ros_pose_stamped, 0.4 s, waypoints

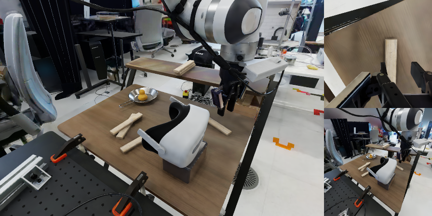R 679 -195 86, -2 -1 -100, -94 34 2, 40. Camera 196 -318 404, 65 52 -55, 60 -80 -4
pose: {position: {x: 0.6791, y: -0.1955, z: 0.0859}, orientation: {x: 0.573, y: -0.819, z: -0.003, w: 0.009}}
gripper: {position: 0.0396}

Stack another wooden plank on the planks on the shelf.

pose: {position: {x: 0.6780, y: -0.2019, z: 0.0169}, orientation: {x: 0.578, y: -0.816, z: -0.001, w: 0.000}}
gripper: {position: 0.0399}
